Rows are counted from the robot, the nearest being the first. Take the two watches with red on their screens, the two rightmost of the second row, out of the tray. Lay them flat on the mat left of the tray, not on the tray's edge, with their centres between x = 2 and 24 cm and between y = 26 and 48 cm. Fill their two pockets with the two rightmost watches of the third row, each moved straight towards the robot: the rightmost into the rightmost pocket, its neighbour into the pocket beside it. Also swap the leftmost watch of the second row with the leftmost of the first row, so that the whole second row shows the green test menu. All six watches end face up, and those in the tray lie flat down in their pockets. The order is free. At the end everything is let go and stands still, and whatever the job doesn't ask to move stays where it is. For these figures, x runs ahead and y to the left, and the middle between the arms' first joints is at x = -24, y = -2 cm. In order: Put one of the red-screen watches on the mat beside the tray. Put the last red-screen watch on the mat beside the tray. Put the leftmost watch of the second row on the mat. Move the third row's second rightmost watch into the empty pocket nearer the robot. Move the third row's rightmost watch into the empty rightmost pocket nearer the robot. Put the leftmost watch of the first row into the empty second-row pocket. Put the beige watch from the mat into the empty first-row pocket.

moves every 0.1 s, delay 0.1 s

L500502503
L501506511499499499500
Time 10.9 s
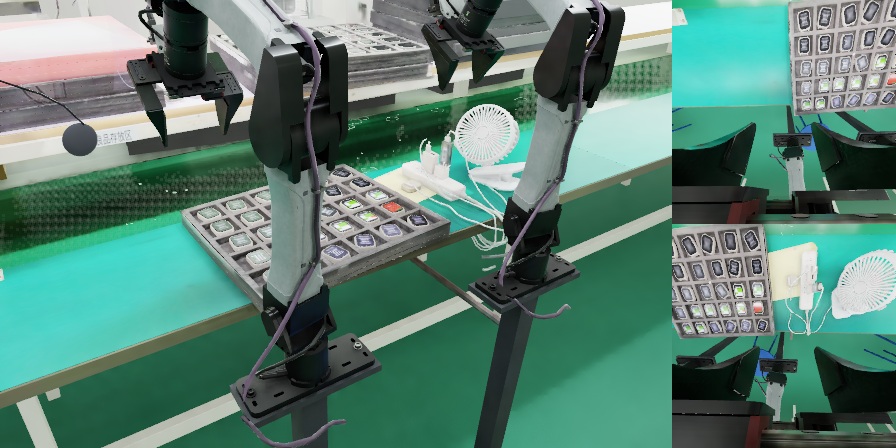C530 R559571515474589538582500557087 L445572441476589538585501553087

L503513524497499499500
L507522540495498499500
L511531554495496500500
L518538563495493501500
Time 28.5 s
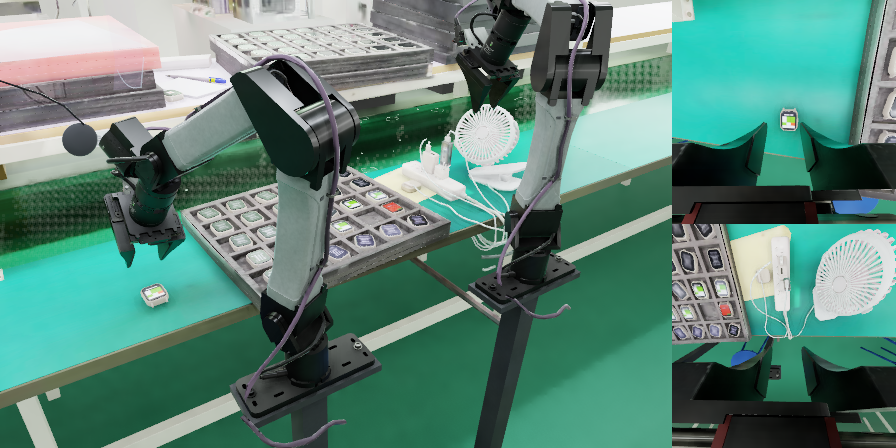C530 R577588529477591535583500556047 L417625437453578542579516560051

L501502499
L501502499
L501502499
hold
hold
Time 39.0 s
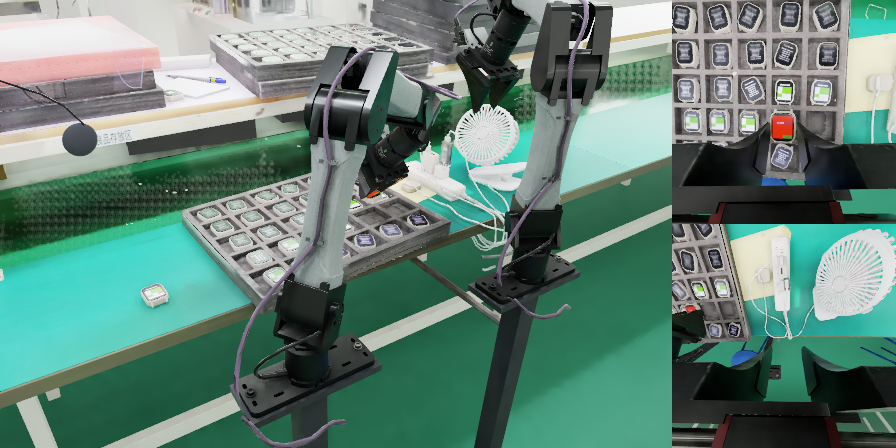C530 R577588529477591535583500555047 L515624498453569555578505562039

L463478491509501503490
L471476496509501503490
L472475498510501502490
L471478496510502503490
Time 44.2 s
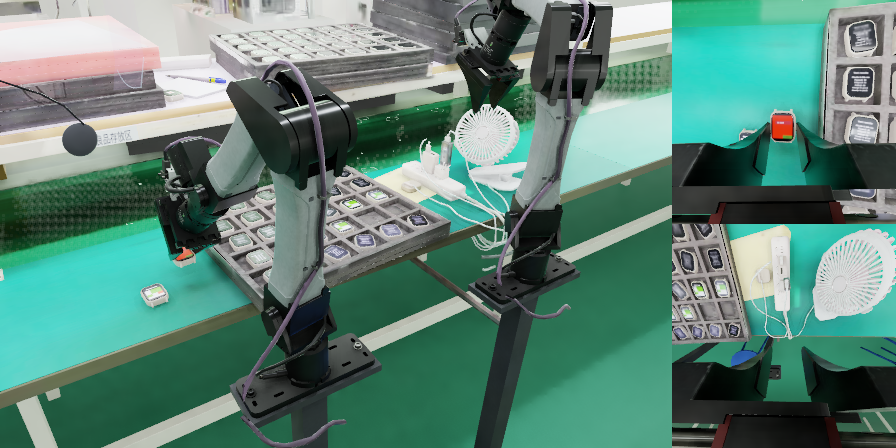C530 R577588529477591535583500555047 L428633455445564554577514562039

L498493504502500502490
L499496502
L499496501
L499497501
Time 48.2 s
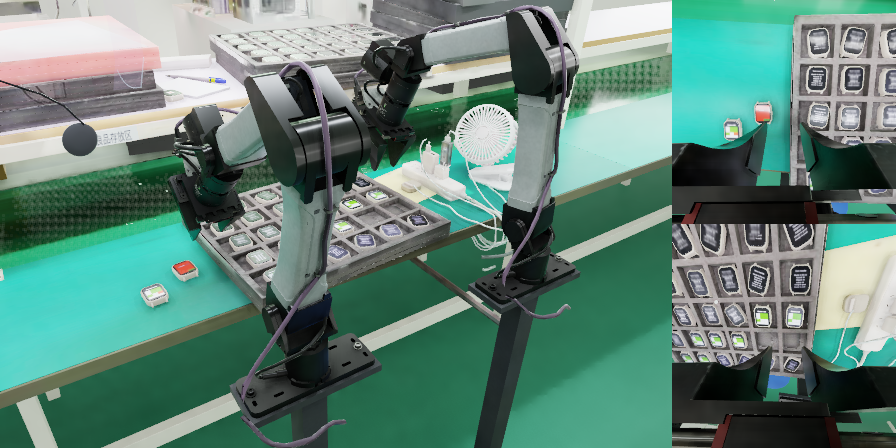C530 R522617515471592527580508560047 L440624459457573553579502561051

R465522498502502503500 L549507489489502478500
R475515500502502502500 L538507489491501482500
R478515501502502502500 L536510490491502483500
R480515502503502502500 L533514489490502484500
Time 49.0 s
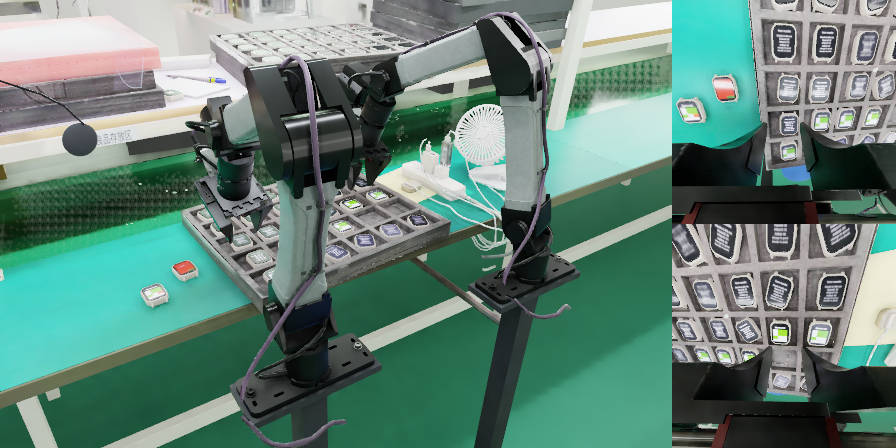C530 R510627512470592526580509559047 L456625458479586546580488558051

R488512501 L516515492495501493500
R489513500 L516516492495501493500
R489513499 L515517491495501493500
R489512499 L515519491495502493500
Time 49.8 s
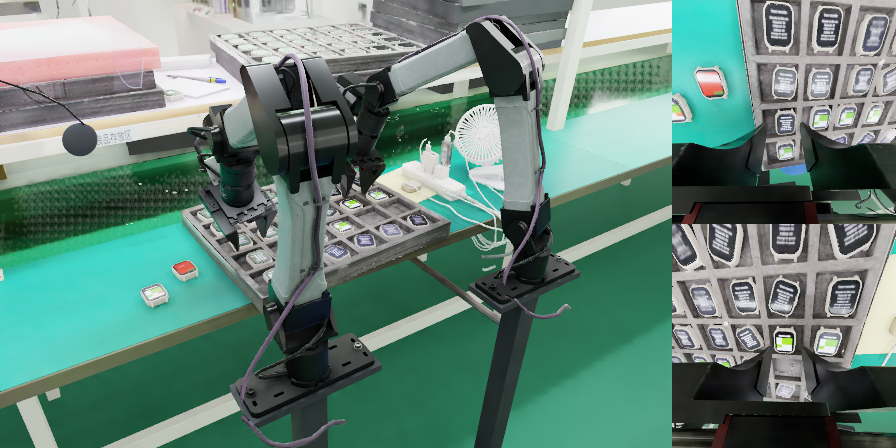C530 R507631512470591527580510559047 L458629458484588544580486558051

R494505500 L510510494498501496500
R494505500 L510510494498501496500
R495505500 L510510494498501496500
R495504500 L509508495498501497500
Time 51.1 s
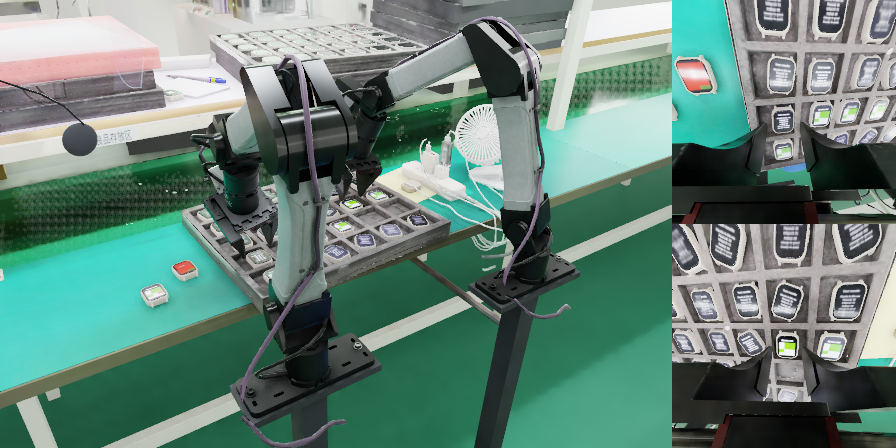C530 R506634512469590529581509559047 L461633456487589543580484558051

R496513505505500504500 L494515507507498506500
R495505505504500504500 L493506508505498505500
R496500503502500503500 L495506507503499503500
R506497509499500501500 L495505507502499503500
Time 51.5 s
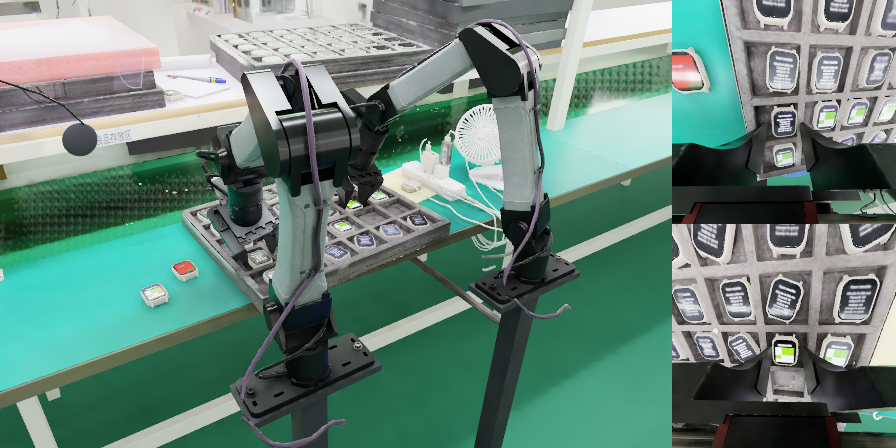C530 R506638512468590531581508559047 L462637455486588545580483558051

R517497515498499499500 L495504507502499503500
R517495515497499499500 L483503497501499502482
R518493515497499498500 L471502489499499501482
R518494515500499496500 L471502488499499502488
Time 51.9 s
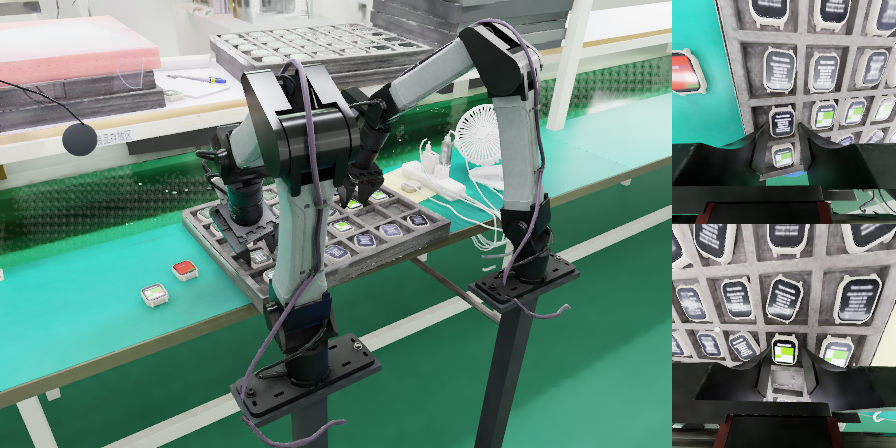C530 R507638512465590527580513559046 L462637456488588547580480557041

R518494514501499495500 L474500488497500504500
R518495514502500494500 L478498489495502506500
R508498508506501494500 L482498490495501505500
R499500502509502494500 L483498491495501505506
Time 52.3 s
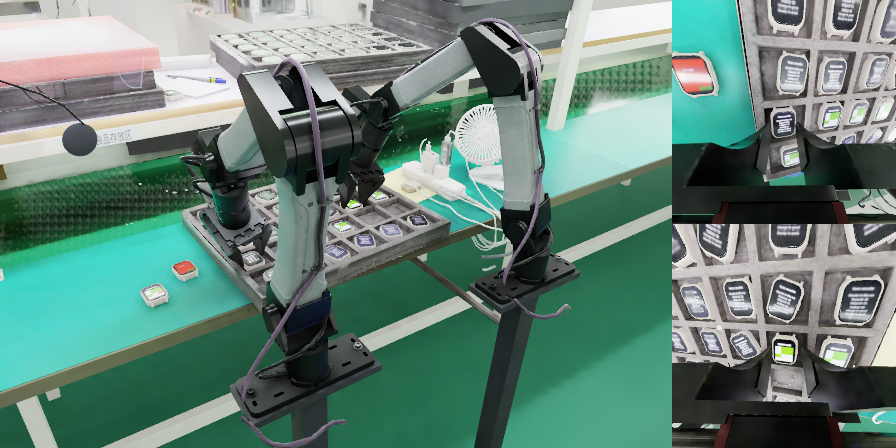C530 R507638512464590525579515560046 L459636454491587549579477557038

R499501501510502494500 L482498491495500506500
R500502503509502495500 L488501495494499509514
R500502503506502498500 L493503498493498511508
R499502503505502499500 L495504500493498513505
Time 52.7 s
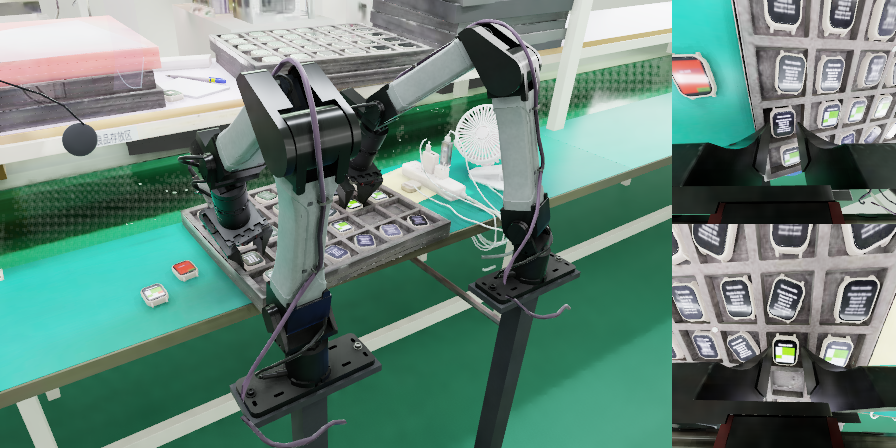C530 R506638512469589532580506560046 L459636455492587549580476555043

R499502502504502500500 L493506499494496513500
R498503502503501501500 L495505501496496510500
R498503501 L494504501497496507500
R498502501 L495503502498496507500
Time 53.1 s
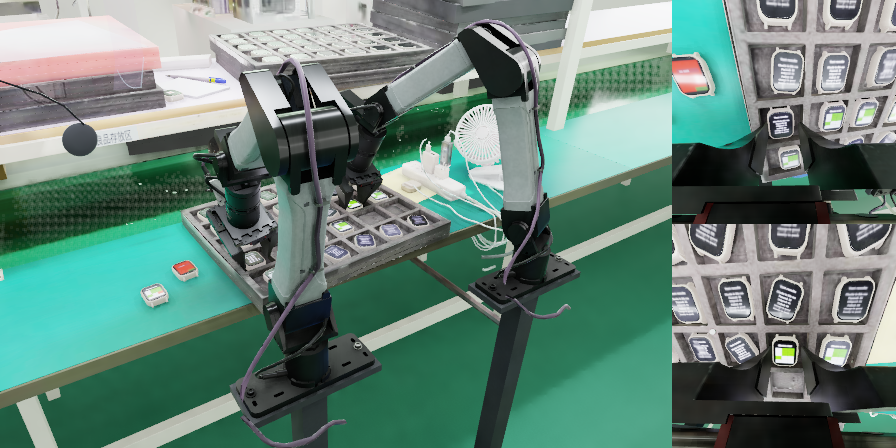C530 R506639512471589536580503560046 L461638455484588544582486556046

R499501502502501501500 L496505503499496508500
R499501502 L497505504500497508500
R499500502501500500500 L495504503500497507500
R500499502 L495503502500498505500
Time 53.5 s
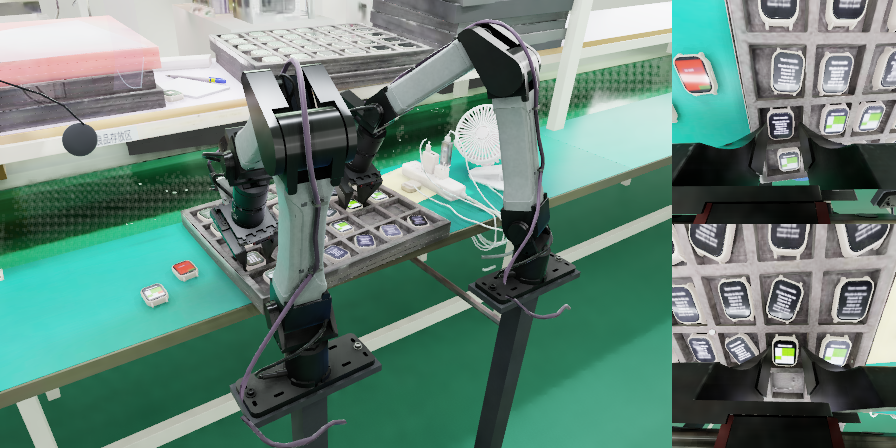C530 R506639512471588536580502560046 L461638455478588542582493557046

R500499502500500500481 L495501502500498504500
R499499502500500500481 L494500502500498503500
R499499501500500501488 L495500502500498503481
R499499501500500501488 L495500502500499502482
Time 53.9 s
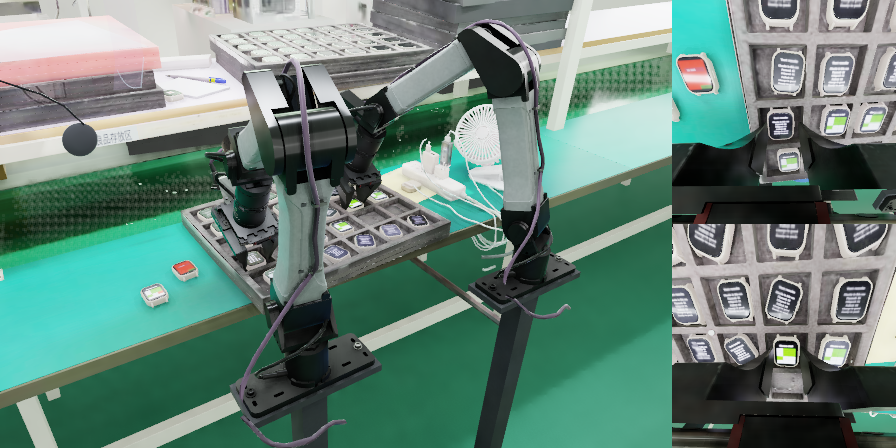C530 R506639512471588537581501559039 L461638455477588541581495558043

R499499501500500501488 L495501502500499502488
L496500502500499502489
L495500502500499502489
L496500502
L496500502
L496500502
L496500502
L496500502
L496500502
L496500502
L496500502
L496500502
L496500502
R497484502502500504490 L495485506506499504490
R494469503505500508490 L493469510512499506490
R494458503507500510490 L491458510516499508490
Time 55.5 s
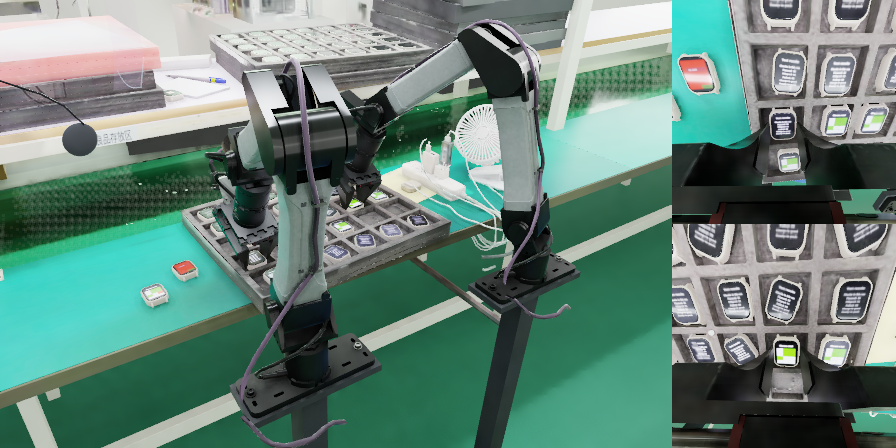C530 R506639512471588537581502559039 L460638455476588542581495558039

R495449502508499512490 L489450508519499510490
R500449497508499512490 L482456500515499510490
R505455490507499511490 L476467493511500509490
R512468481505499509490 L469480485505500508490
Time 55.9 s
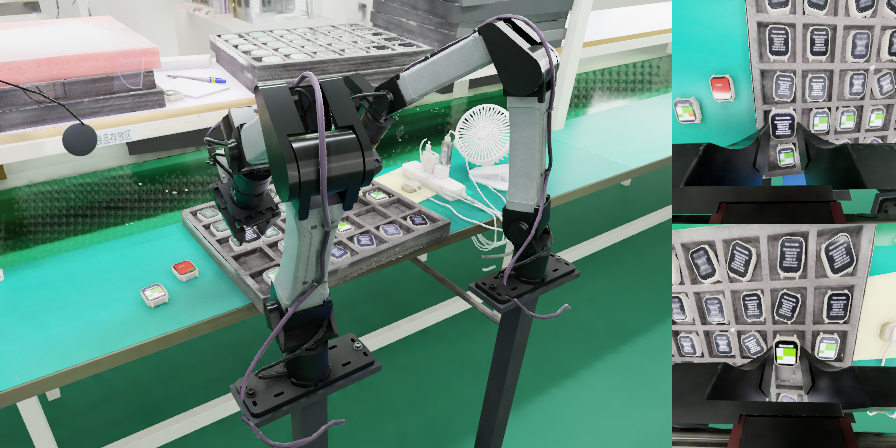C530 R506628513463582543580506560039 L458626457469578554581492558035

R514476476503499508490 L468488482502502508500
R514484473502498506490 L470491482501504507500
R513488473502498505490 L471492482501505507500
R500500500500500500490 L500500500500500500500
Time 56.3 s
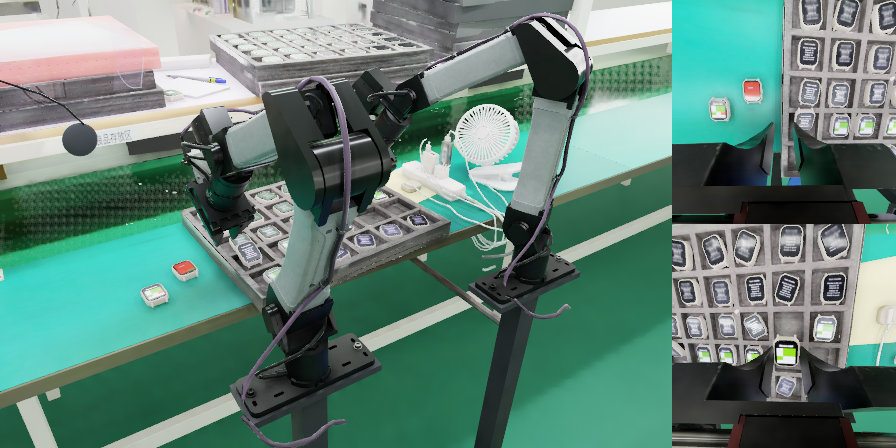C530 R512624505459580544579508560039 L447624451463576553579495562028

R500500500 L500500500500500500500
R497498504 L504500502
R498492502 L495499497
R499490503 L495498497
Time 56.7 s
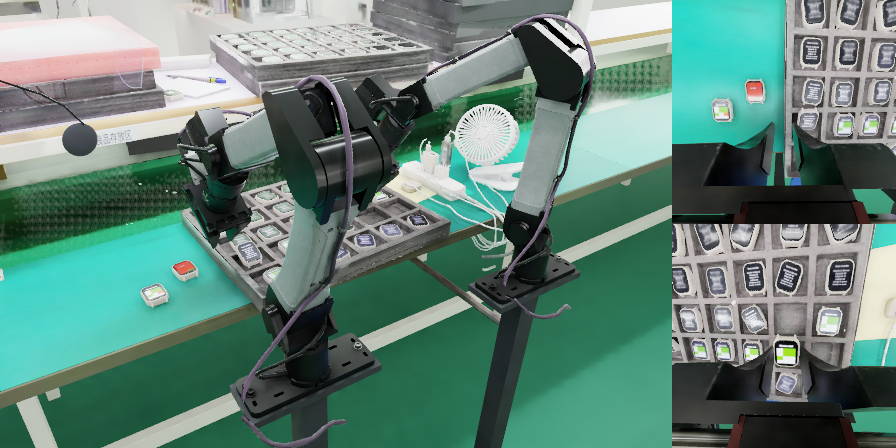C530 R513627503460581542579508561039 L447625451464577553579496561028

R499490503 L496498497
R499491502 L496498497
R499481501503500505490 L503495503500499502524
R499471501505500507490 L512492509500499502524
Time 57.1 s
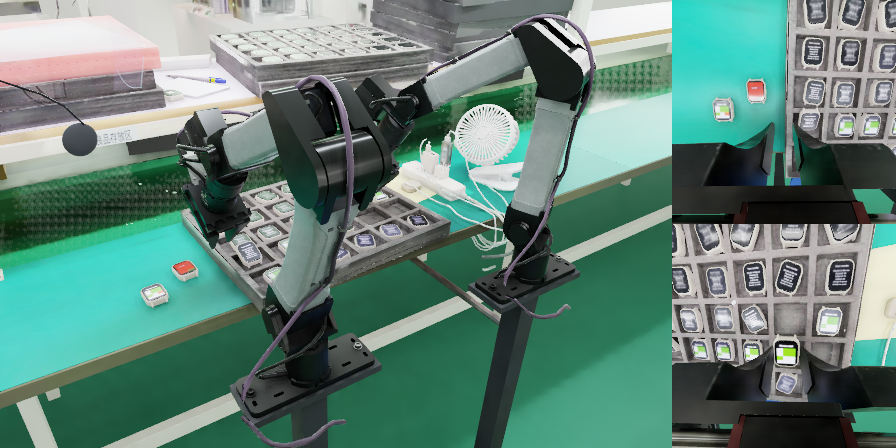C530 R513627503459581542579508561039 L447625451463577553579495561032

R503472495505499508490 L520493515498499502516
R506478489503499507490 L524493518497498502500
R507490490501499504490 L515493512497496502500
R505504491498499500490 L508498507497495501500
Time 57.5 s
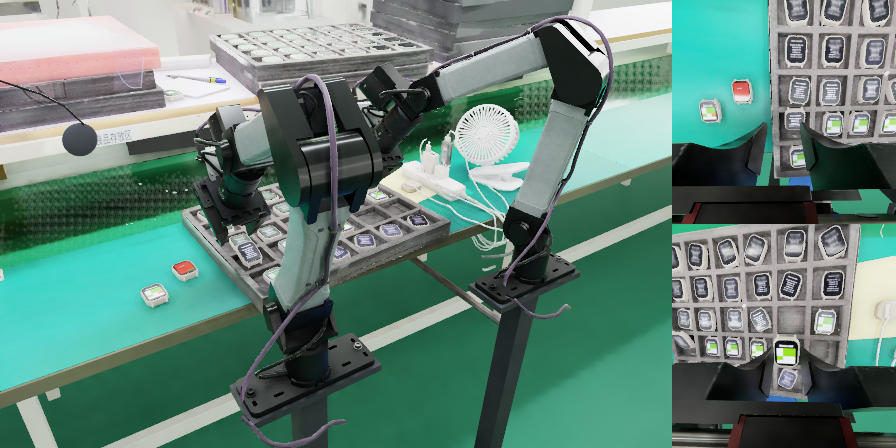C530 R513620503454576546579511561039 L453625456464577553581497559051

R503512492497499497490 L505503504497495501500
R503515492496499496490 L507506504497497501500
R502513493497499496490 L505502504498498501500
R502516494496499496490 L501498503
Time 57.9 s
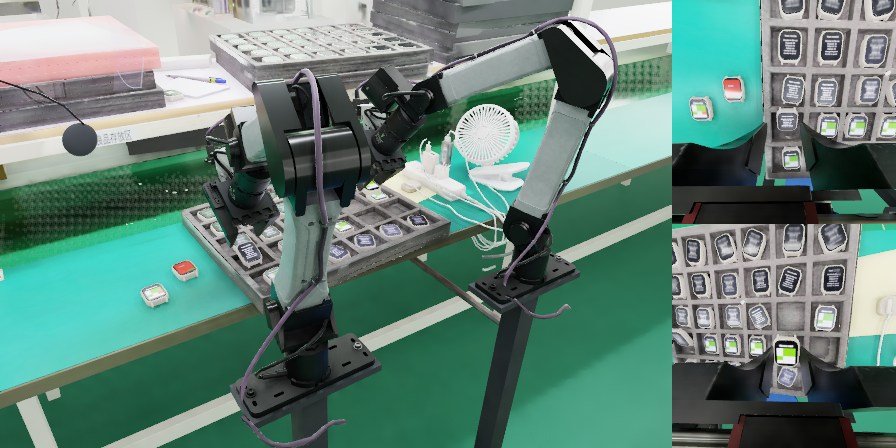C530 R514621502455577545579511561039 L456627457463579549579499561051

R503516495496499495490 L499496502
R503517495496499495490 L499496502
R502517495496499495490 L500495502
R502516495496499495490 L500495502
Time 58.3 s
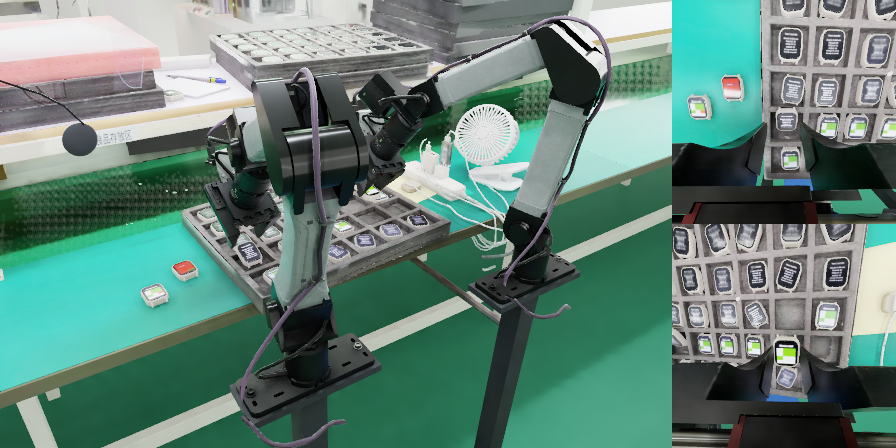C530 R515624501457579543579510560039 L456628457462579549579499562051

R502516495496499495490 L500496502
R502512495497499496490 L499496502
R502508496498499498490 L499496502
R501506496 L499496502
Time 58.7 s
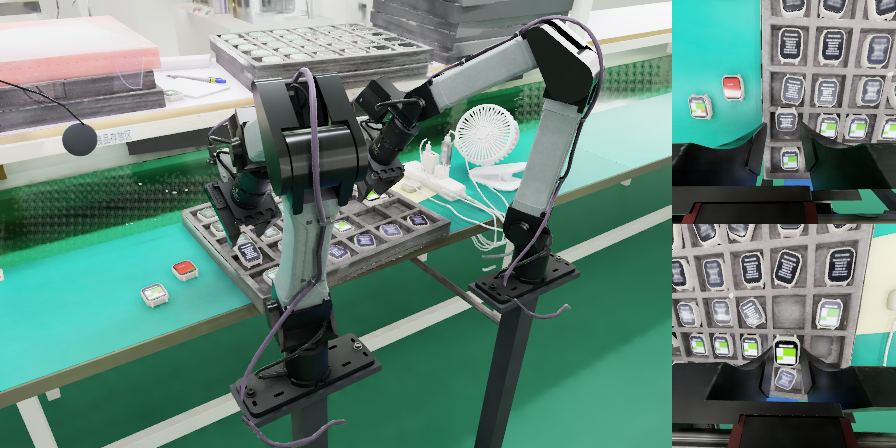C530 R515627501459581542579509560039 L456627458461579548578500562051

R501506496 L500497501
R501505496
R501505496
R501504497
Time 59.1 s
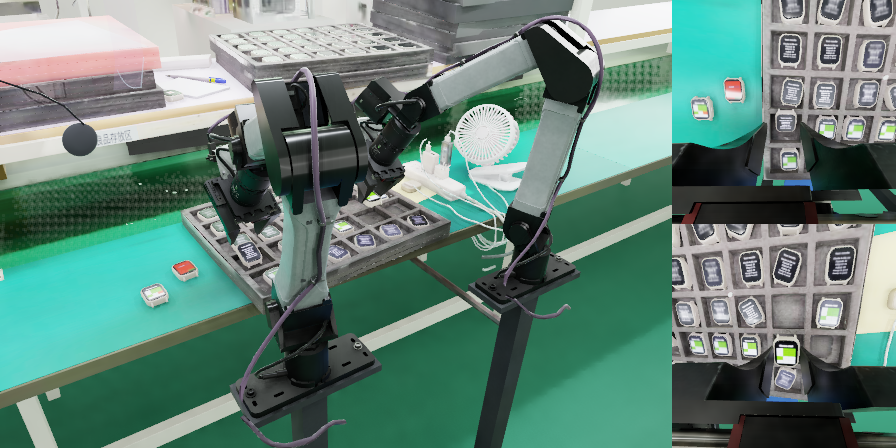C530 R515628501460582541579509560039 L456626458461578549578500562051

R500503497
R499502498
R500502498
hold
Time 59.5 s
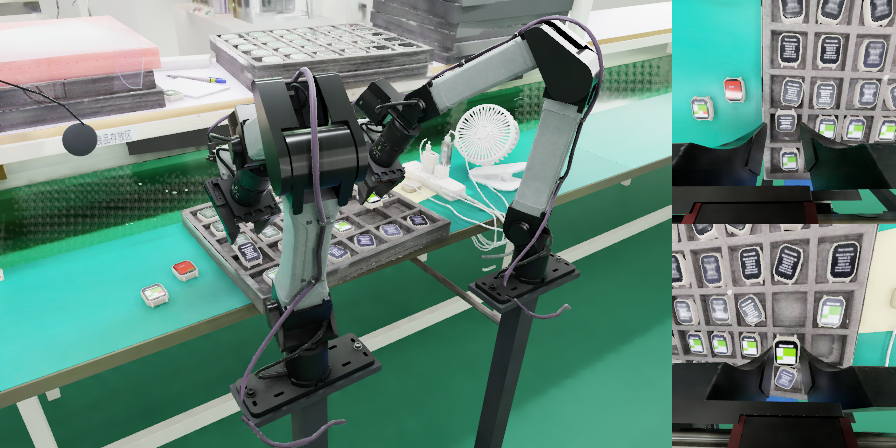C530 R515628500460582541579509561039 L456626458461578549578500562051

hold
hold
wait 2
R501510498498500497490 L500509503504501502500
R502520495496500494490 L501517507507502504500
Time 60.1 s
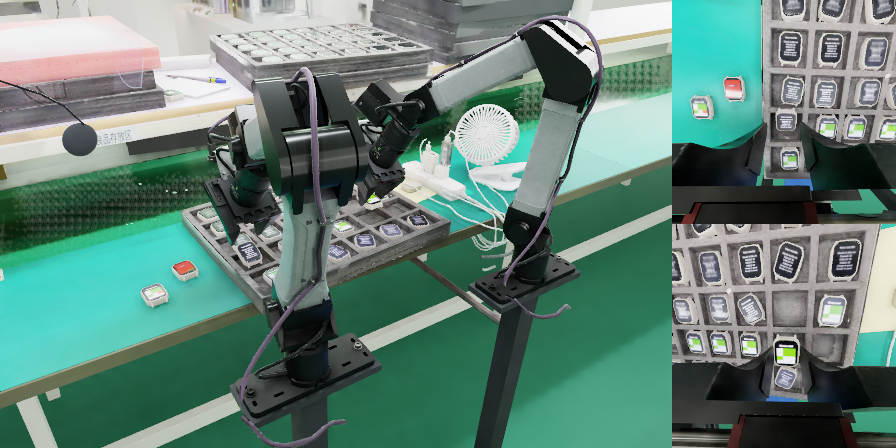C530 R515629500460582540579509561039 L456627458461578548578500562051

R503523494495500493490 L501525506510501506500
R504520496496500493490 L500527505511501507500
R504515498497500495490 L497518506511500506500
R504514499497500495490 L495508508511499506500
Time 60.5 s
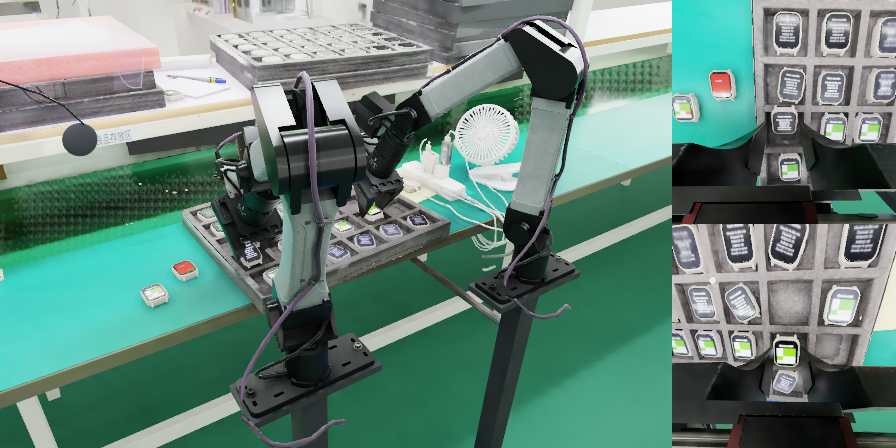C530 R516636498466587536579506561039 L458635457460575552579500561051

R504511499498500496490 L496508506508500503500
R504508500498500497490 L498508502505500502500
R503504500 L498506501503500501476
R502503500 L498505500502500501476
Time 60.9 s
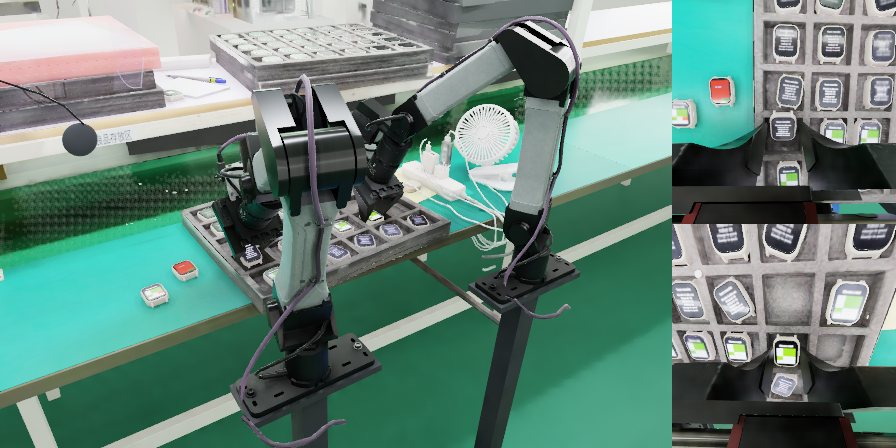C530 R517639498468588534579505561039 L457635459457571556579499561047

R502503500499500498514 L498506500502500501484
R502503500499500498507 L498506500502500501489
R503502501500501498505 L499506500502500501489
R502502501 L499505500501500501489
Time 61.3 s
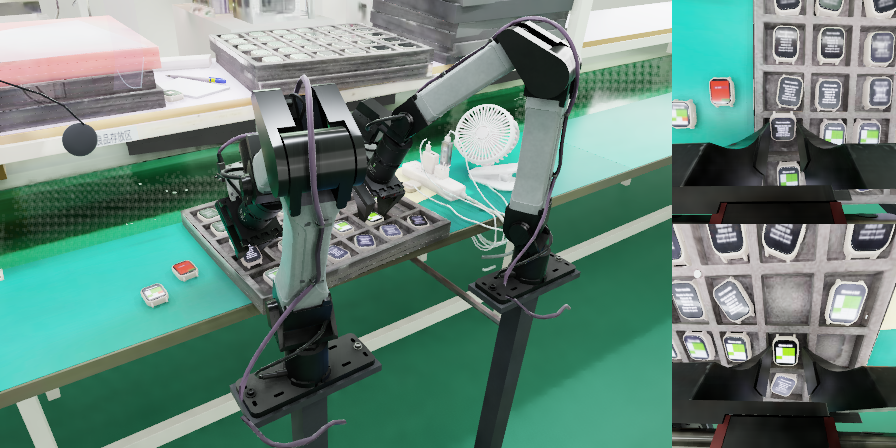C530 R517639498469588535579504561047 L457635459457570557579499561039

R499487502502500503500 L499505500
R496472503505500508500 L498505500
R496472503505500508500 L498505500
R496465508505500509500 L499506499
R498464511505501509500 L499506500
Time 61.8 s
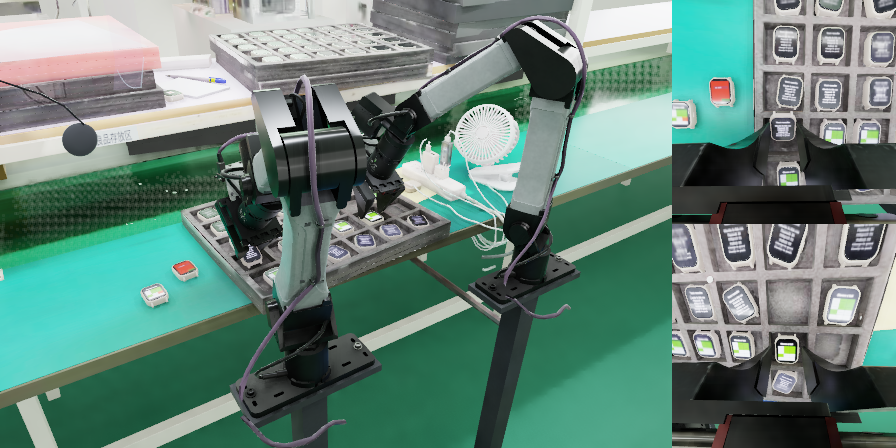C530 R516635499465586537579506561047 L457635459457570557579499561039

R501468519502501506500 L499506500
R503469529501501504500 L499506500
R506474540498501500500 L499506500
R508483542495500496500 L499506499
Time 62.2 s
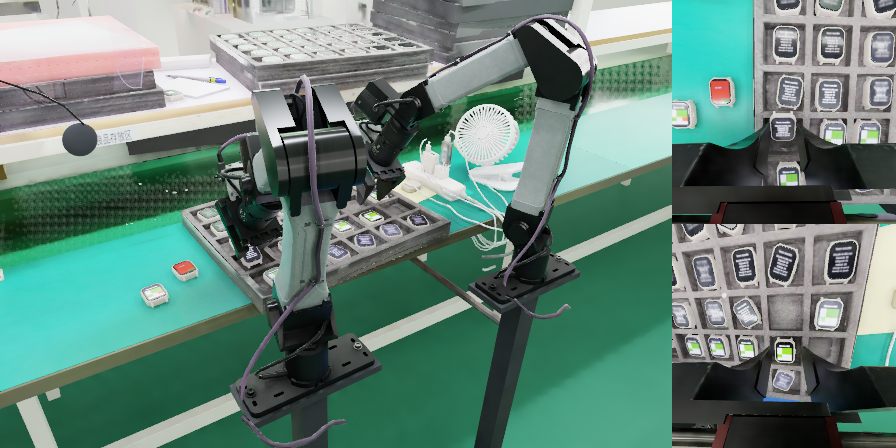C530 R515628504461584539580511559047 L457635459457570557579499561039

R511494538493498492500 L498506499
R512500523493497492500 L499506499
R512500516493496493500 L499506500
R510499514494497494500 L499506500
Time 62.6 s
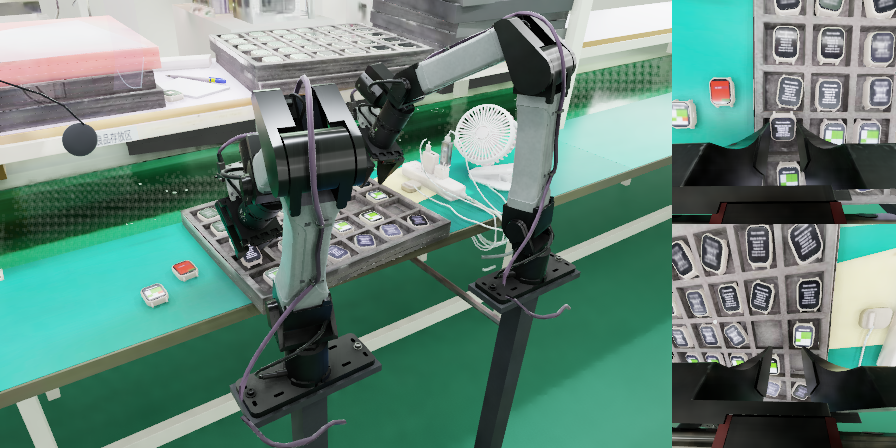C530 R517627517465587535582510556047 L457635459457570557579499561039

R509499517495498495500 L499505500
R509499513496498496500 L499506499
R508501507497498497500 L499506500
R506502504498498498500 L499506500
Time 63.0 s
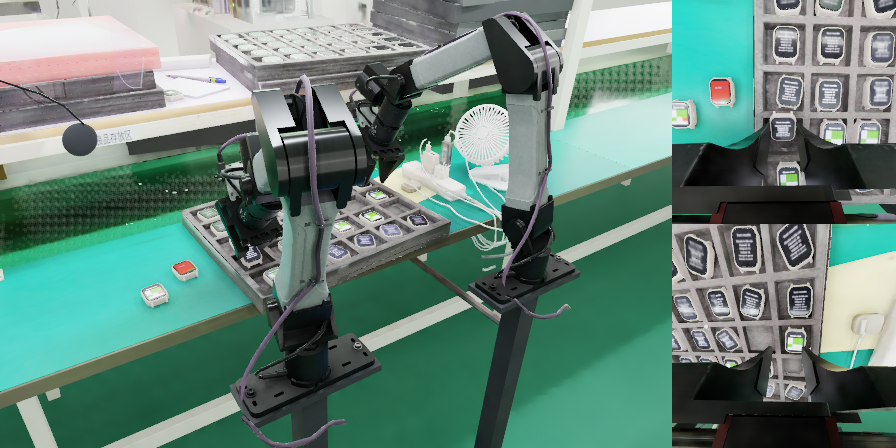C530 R518629521468590531582509556047 L457635459457570557579499561039

R505503504 L498506500
R505504505 L499506500
R505505506 L499506499
R504507507499499498500 L498506499
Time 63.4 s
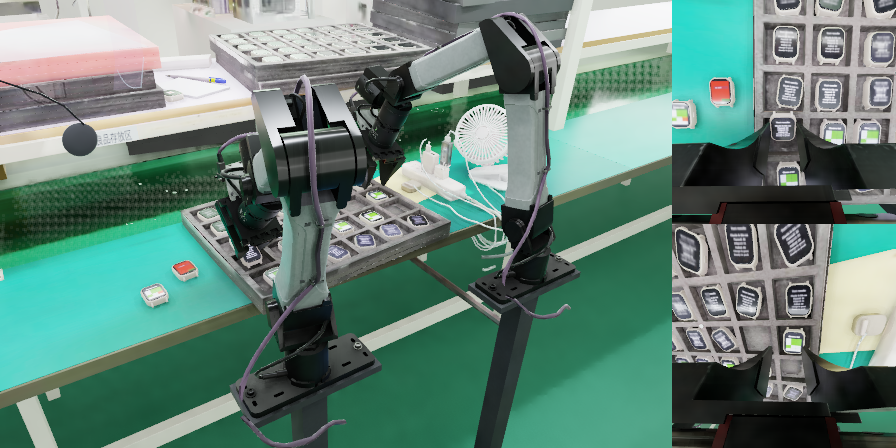C530 R519630521469590530582509557047 L457635459457570557579499561039

R504506506 L499506500
R504504506 L499506499
R503499506 L499506499
R502497506 L499506500
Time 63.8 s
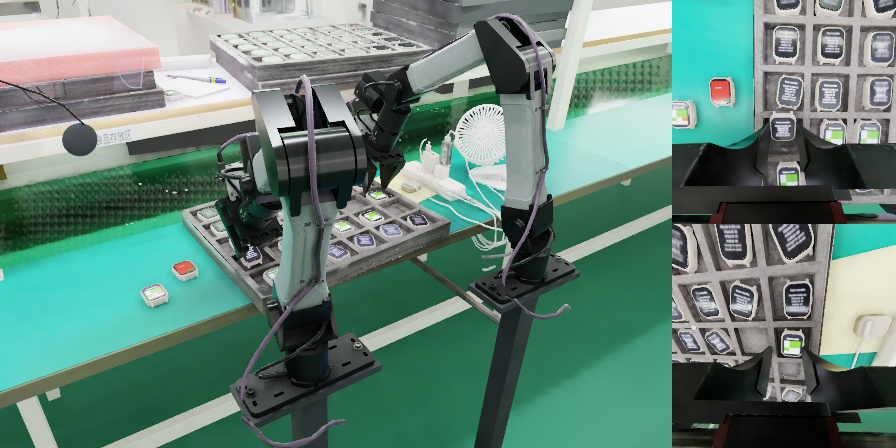C530 R519633522471591528582509557047 L457635459457570557579499561039

R502497506 L498506499
R502497506 L499506499
R502497505 L499506499
R500497504 L499506499
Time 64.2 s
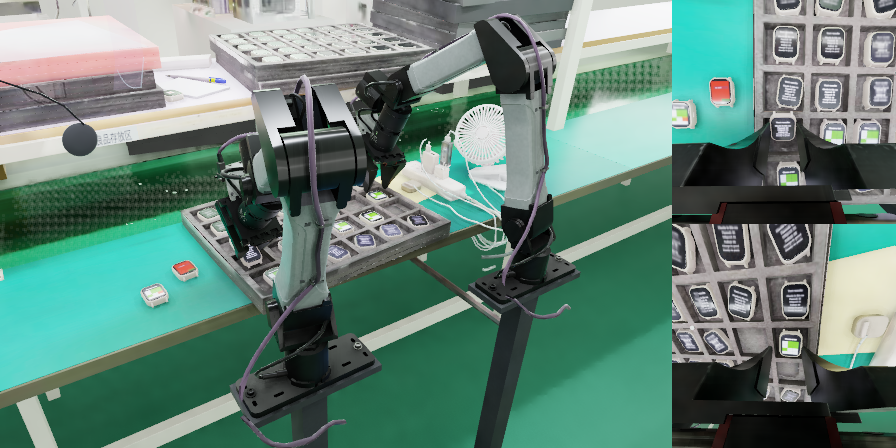C530 R520633522471591528582509557047 L457635459457570557579499561039

R499497502 L499506500
R498497502 L499506499
R499498501 L499506499
L499506499
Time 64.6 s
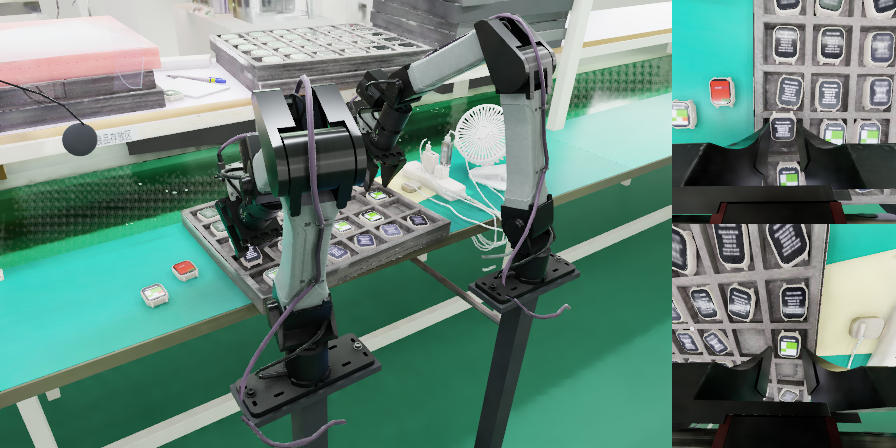C530 R520632523470591529581508558047 L457635459457570557579499561039

L499506500
L499506499
L499506499
L499506500
L499506500
L498506499
R501506502502501501500 L497491503507500503490
R501512505504501503500 L497475506512500505490
R501512505504501503500 L496475506512500504490
R501516502503501502500 L496466507515500505490
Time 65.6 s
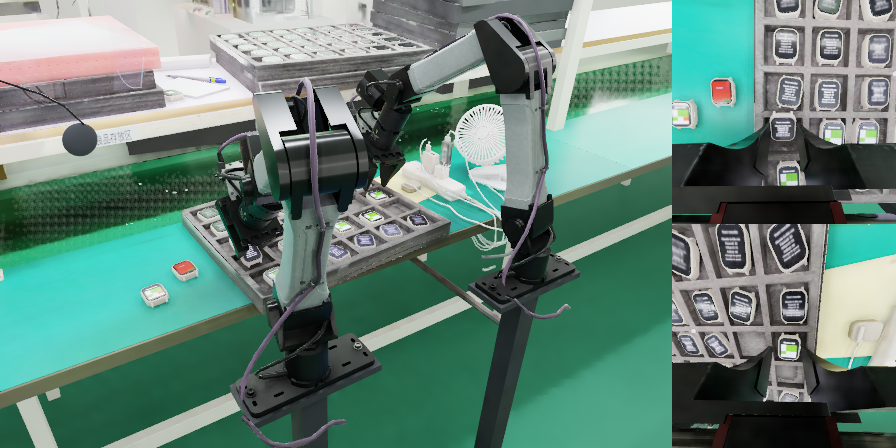C530 R520633524469590530581509557047 L457633459456568559579498561039

R499515502504501503500 L496466506515500506490
R500513499503501502500 L494462503514500506490
R502510496501500500500 L491461500513500505490
R511505504 L483469493506500503490
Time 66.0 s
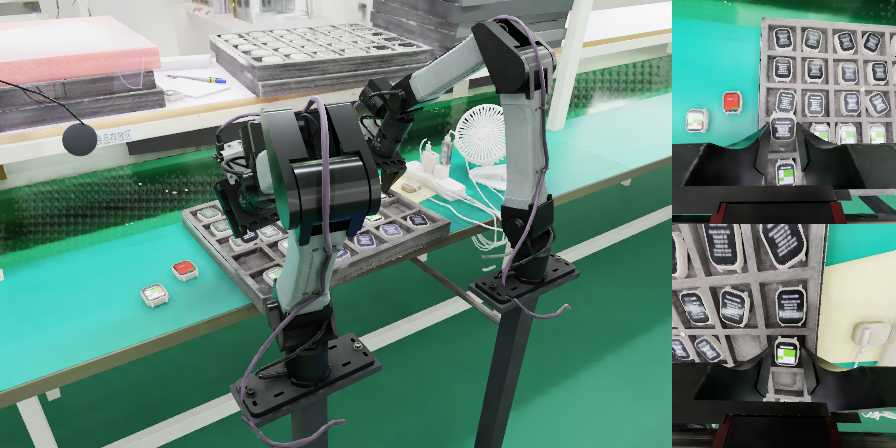C530 R520637524468589532581509557047 L457624460453558567579494561039

R520504510500500499500 L477477488500501502490
R521501511 L474484484493503500490
R521499511500500497500 L476488484490505499490
R521500511502501495500 L477493483487506498490
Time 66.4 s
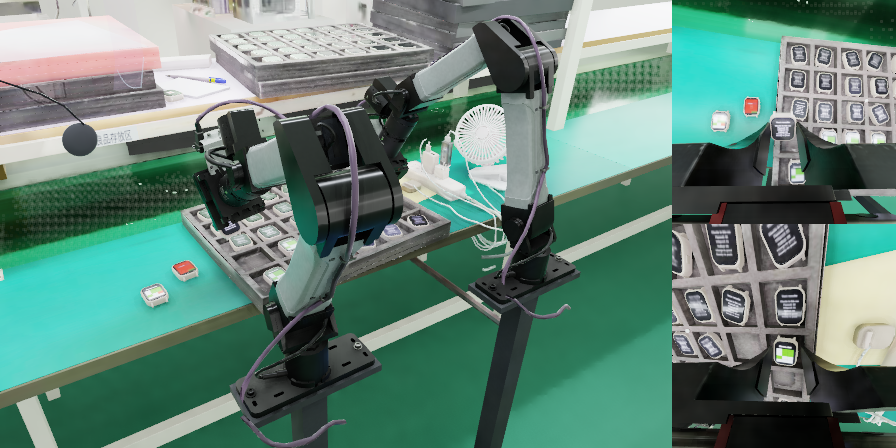C530 R521636524463589527580515558046 L448617456449557565576495565039

R521500511503502493500 L478500481485506497490
R511504504506503491500 L479504479484506496490
R501507497509503489500 L480504479484506495490
R500510496510504489500 L482509481484506494490
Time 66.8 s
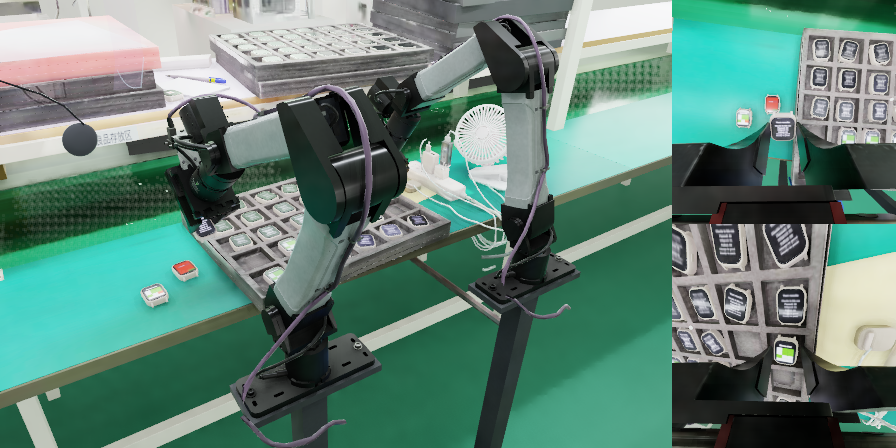C530 R521636524462589526579516559046 L439616450451567555576501566039

R501512497510505491500 L483515482484506492490
R503510498507505494500 L492523485485506490490
R504506500505504496500 L498525489488505490490
R502503501504503497500 L503522494491505492490
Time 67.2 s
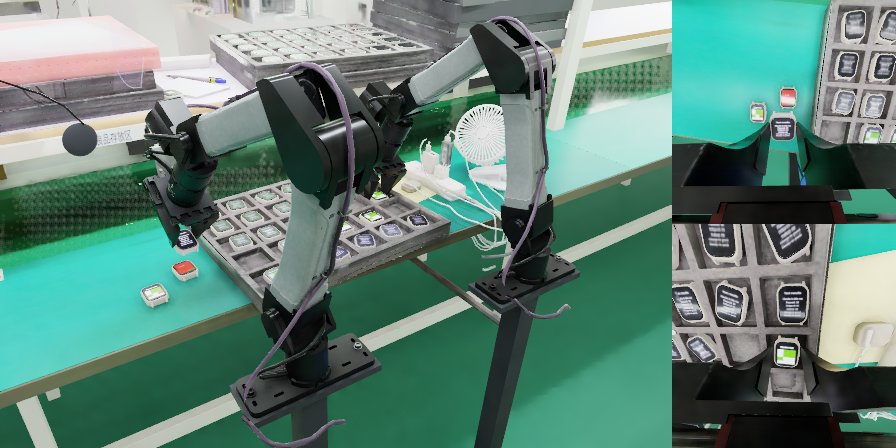C530 R520638523470589533580506559046 L433621445457579544576505564039

R502503500503503498500 L503512497495504495490
R501503499503503498500 L501508498497503496490
R501502500503502498500 L501506499498503496490
R502502500502502498500 L501508500498503496490
